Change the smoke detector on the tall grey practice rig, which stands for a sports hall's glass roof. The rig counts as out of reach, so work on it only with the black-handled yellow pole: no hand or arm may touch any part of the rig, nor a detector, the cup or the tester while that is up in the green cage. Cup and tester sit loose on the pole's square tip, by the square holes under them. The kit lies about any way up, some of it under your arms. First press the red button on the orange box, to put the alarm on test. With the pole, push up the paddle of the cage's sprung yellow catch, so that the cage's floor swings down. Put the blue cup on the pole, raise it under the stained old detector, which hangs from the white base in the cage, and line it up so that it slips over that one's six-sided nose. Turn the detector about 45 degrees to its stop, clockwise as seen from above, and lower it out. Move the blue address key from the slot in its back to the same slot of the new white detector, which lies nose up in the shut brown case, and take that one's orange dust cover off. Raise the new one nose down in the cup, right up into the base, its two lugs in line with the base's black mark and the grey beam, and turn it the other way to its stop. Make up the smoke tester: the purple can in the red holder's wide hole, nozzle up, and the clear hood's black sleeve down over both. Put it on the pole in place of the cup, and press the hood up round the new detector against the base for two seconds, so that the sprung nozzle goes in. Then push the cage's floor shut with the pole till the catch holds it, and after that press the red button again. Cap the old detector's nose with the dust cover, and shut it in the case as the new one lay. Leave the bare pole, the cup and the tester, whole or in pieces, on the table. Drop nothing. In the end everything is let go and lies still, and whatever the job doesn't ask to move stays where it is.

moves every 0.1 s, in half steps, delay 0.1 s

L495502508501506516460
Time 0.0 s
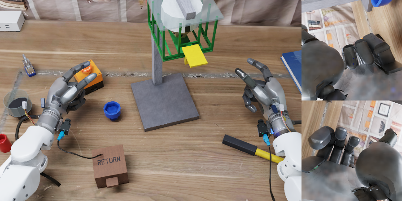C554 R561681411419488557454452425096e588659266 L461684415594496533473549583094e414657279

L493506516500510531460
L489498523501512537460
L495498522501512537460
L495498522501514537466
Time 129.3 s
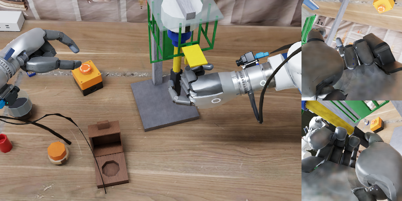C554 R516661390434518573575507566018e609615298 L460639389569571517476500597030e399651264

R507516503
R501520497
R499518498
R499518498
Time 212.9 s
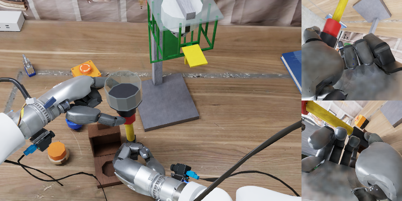C554 R488688359492517598599509507017e606632288 L485650360572570496507499600052e390642252

L511512503
L511512503
L508508502
L503504501
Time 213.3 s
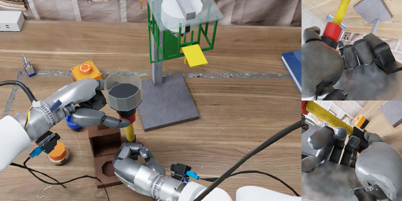C554 R488688359492517598599509507017e606632288 L487652360571570496507499600052e391643252

hold
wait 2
L499504503499506498500
L498506504497510499500
L496506505497506499460
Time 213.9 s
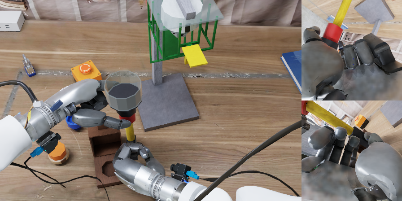C554 R488688359492517598599509507017e606632288 L487653360572569494509499600052e391643253

L497502502500502500460
L500502500500500500484
L500502500500500500484
L500500500500500500484
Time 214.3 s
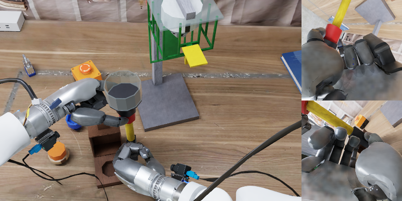C554 R488688359492517598599509507017e606632288 L487653361572569492511499599031e390643254

L500476500
L500452500
L500450500
L501464502
L502474499
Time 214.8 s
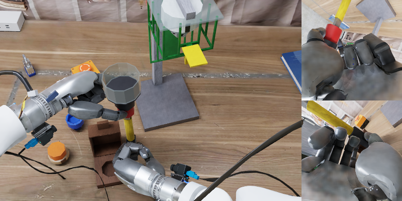C554 R488688359492517598599509507017e606632288 L487648361572569492511500599031e390642255

L502472499
L502476499
L502484499
R520506521500504500490 L503490498
